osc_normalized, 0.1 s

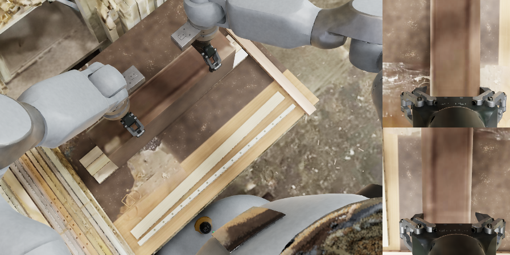R 515 -219 155, 3 4 -100, 98 17 4, 102. L 469 39 156, 5 -6 -100, -98 -17 -3, 102. Camera 113 60 1246, 22 -14 -97, -54 -84 0

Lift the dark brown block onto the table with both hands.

[-0.002, 0.000, -0.026, 0.000, 0.000, 0.000, -1.00, -0.004, 0.002, -0.026, 0.000, 0.000, 0.000, -1.00]
